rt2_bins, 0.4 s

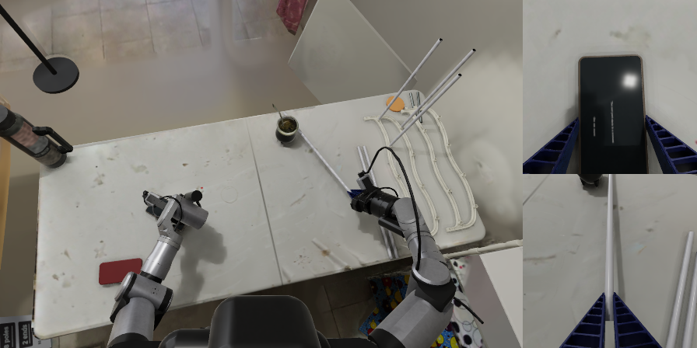R 516 -403 90, 57 37 -73, 54 -84 0, 11. L 454 294 12, 24 44 -87, 88 -47 0, 80. Camera 153 4 1216, 36 -6 -93, -1 -100 5

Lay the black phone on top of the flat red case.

0 128 128 128 128 128 128 255 128 128 133 128 128 128 108
